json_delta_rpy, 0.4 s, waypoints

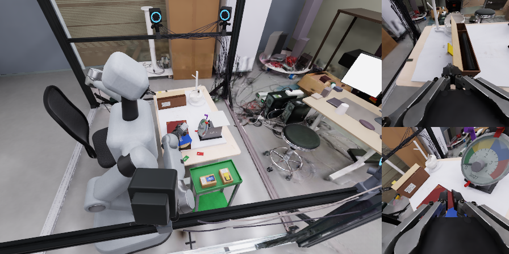R 312 263 134, 48 74 -47, 60 -67 -44, 13. L 133 757 125, 79 10 -60, 11 -99 -1, 0. Camera 126 -650 1070, 17 68 -71, 97 -23 1

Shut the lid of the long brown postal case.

{"right": {"position": {"x": -0.7, "y": -0.2, "z": -0.5}, "rotation": {"roll": -0.2, "pitch": -0.2, "yaw": 0.2}, "grip": 0.14}, "left": {"position": {"x": 0.4, "y": -41.2, "z": 20.0}, "rotation": {"roll": -0.5, "pitch": 0.4, "yaw": -1.2}}}
